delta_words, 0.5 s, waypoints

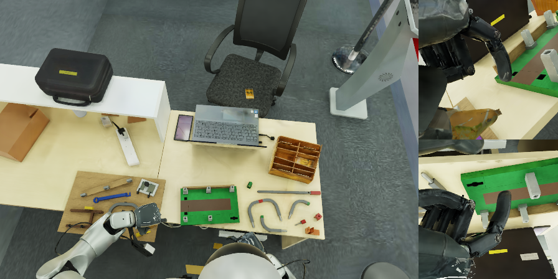R 102 1217 139, -63 73 25, -36 -56 75, 43, tips 26 104 129, 18 152 137, 2 107 74, -19 110 78, -39 109 74. L -198 1231 231, 16 98 15, -87 21 -45, 34, tips 55 -110 116, 59 -151 129, 28 -105 68, 7 -114 72, -12 -119 68. Camera 1320, 1 89 46, 100 -1 0

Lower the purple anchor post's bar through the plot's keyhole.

R right 0 close 3t500500500i500500500 L left 35 down 15 away 24 tipaway 12 cw 14 tipleft 14 close 3i500500500
